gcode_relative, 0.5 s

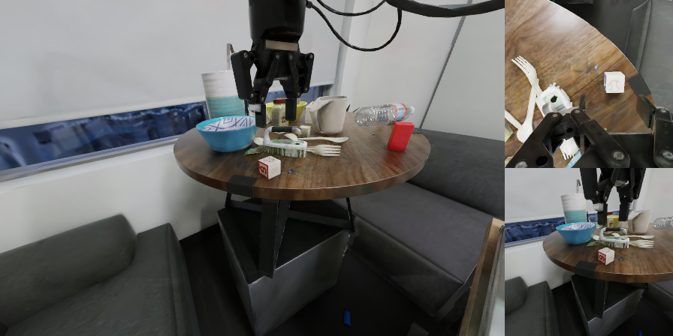R 405 292 102, -2 2 -100, 1 100 2, 63. Camera 184 489 168, 74 -47 -47, -57 -82 -7

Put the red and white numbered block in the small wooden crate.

G91 G1 X-1.5 Y13.1 Z-34.7 A-0.3 B0.3 C-0.2 S64.1
